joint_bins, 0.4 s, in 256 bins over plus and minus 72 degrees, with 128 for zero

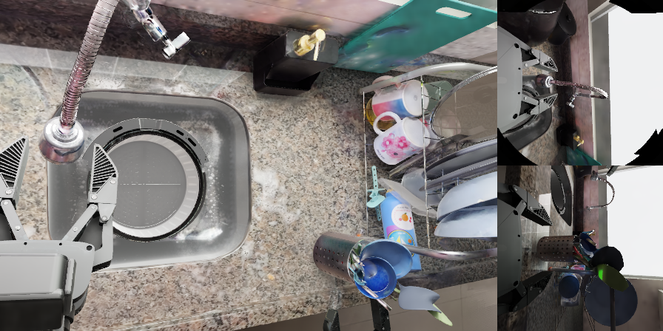R joints 71 -17 -7 -112 -19 -49 3, 195 -326 75, 99 7 -7, 7 -100 0, 108. L joints -31 61 -11 -137 123 49 73, 480 225 286, 83 -9 -55, -11 -99 1, 61. Camera 452 205 700, 3 -41 -91, -2 -91 41

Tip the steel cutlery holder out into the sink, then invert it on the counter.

122 127 129 127 129 134 126 255 128 128 128 128 128 128 128 142
